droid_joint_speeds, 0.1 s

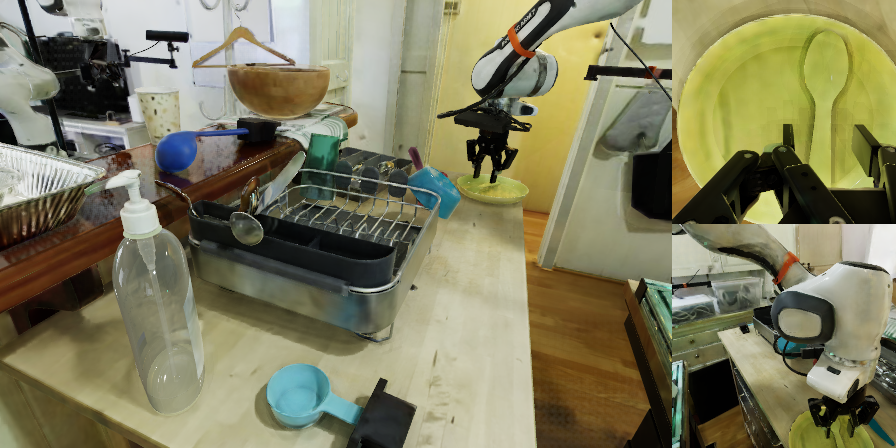R joints -36 29 -13 -106 8 135 64, 426 -476 43, -1 1 -100, 88 -47 -2, 44. Camera 392 585 378, 37 -81 -45, -91 -42 2

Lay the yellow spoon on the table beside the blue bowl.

[-0.02, 0.06, 0.01, 0.01, 0.02, 0.05, -0.02, 0.48]
